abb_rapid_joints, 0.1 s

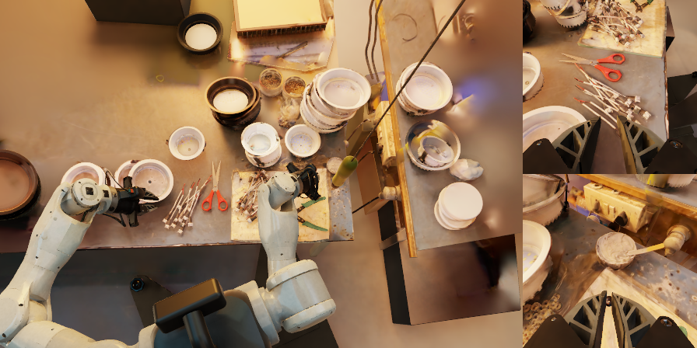R joints -94 -95 108 -104 38 30 -71, 328 -444 26, 18 -69 -71, -96 -26 1, 5. L joints 22 -44 -8 -85 -28 16 -63, 417 65 128, -11 -60 -79, -98 18 0, 17. Camera 5 -115 1377, 28 -12 -95, -39 -92 0
T_ROB_R: MoveAbsJ [-93.9,-95.1,108.0,-104.3,38.2,29.6,-71.5], vmax, fine, tool0;
T_ROB_R: g_MoveTo 4.9;
T_ROB_L: MoveAbsJ [22.2,-44.0,-7.9,-85.3,-27.9,16.0,-62.9], vmax, fine, tool0;
T_ROB_L: g_MoveTo 17.4;

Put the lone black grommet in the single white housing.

T_ROB_R: MoveAbsJ [-93.8,-94.9,107.9,-104.8,38.1,29.4,-71.3], vmax, fine, tool0;
T_ROB_R: g_MoveTo 1.6;
T_ROB_L: g_MoveTo 18.1;
